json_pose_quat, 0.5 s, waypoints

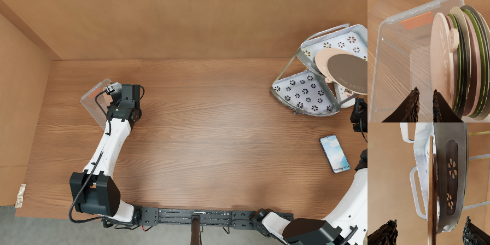R 402 -504 362, 97 -4 -24, -24 11 -97, 57. L 441 330 171, 41 63 -66, 60 -73 -33, 14. Camera 152 -10 945, 27 7 -96, 3 -100 -6
{"right": {"position": [0.402, -0.504, 0.362], "rotation": [0.449, -0.517, 0.595, -0.421], "gripper": 0.057}, "left": {"position": [0.441, 0.330, 0.171], "rotation": [0.273, -0.879, -0.244, -0.307], "gripper": 0.014}}

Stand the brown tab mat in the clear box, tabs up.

{"right": {"position": [0.407, -0.498, 0.362], "rotation": [0.451, -0.518, 0.589, -0.425]}, "left": {"position": [0.428, 0.319, 0.205], "rotation": [0.260, -0.868, -0.259, -0.334], "gripper": 0.013}}
